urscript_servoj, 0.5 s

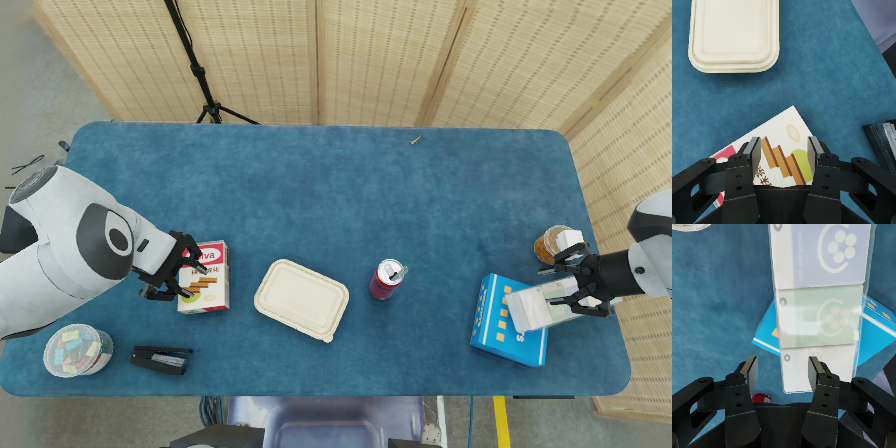R joints 12 6 -43 -135 32 121 -24, 420 -411 151, 1 45 -89, -96 -25 -14, 46. L joints 2 -6 14 -151 -21 132 96, 370 305 129, -11 -33 -94, -94 33 0, 41. Camera 209 17 840, 40 1 -92, 9 -100 2
servoj([0.2093, 0.1067, -0.7526, -2.3508, 0.5563, 2.1084, -0.4145]) # right
rq_move(118) # right
servoj([0.0397, -0.0994, 0.2493, -2.6334, -0.3578, 2.3000, 1.6748]) # left
rq_move(131) # left

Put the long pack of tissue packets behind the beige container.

servoj([0.1414, 0.2143, -0.7653, -2.2891, 0.5494, 2.1717, -0.5438]) # right
rq_move(119) # right
rq_move(130) # left
